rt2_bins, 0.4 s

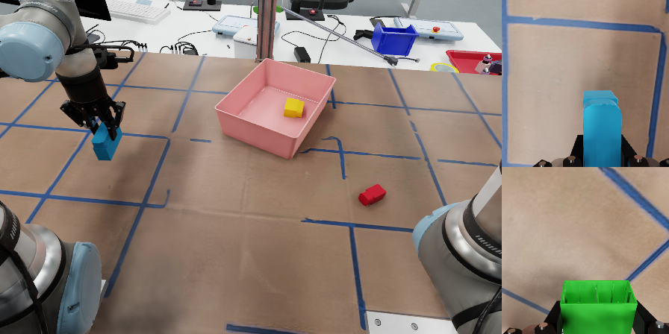R 146 -627 103, -20 27 -94, -79 -61 0, 63. L 420 341 120, -1 0 -100, 8 -100 0, 30. Camera -88 -40 611, 67 5 -74, 9 -100 2

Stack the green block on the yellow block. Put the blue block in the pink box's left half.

0 172 109 142 128 128 176 189 128 128 128 128 128 128 254
